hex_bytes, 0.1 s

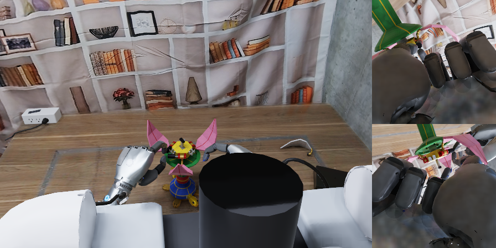R 49 577 599, -86 47 20, -9 25 -96, 22, tips -31 -156 225, -27 -183 226, -7 -148 128, 12 -151 122, 32 -151 116. L -61 613 681, 51 44 74, -12 -82 56, 4, tips -35 160 224, -36 172 225, -12 147 136, 10 150 133, 29 151 125. Camera 813, 0 59 81, 100 0 0

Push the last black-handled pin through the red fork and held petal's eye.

800800800800800800BFF8008008008008008008008008008008008008008008007FD7FD8077FA8067F9F4D800800800800800800800800800800800800800800800
